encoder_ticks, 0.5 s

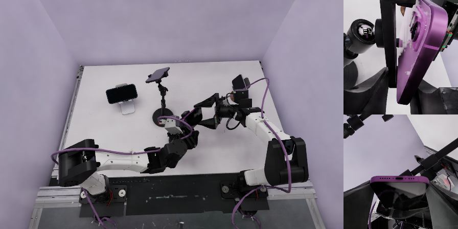R joints 5 79 46 -13 -59 78, 279 -117 194, 29 89 -37, -57 -15 -81, 72. L joints -77 88 46 24 -48 -53, 202 -88 178, 87 -45 -21, -24 -74 63, 25. Camera -185 7 963, 52 -1 -85, -3 -100 -1
2109,2951,2570,1902,1378,2938,72,1175,3051,2575,2326,1508,1441,25

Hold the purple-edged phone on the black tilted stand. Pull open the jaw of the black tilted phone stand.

2069,2967,2572,2007,1320,2975,31,1196,3007,2586,2240,1569,1456,0
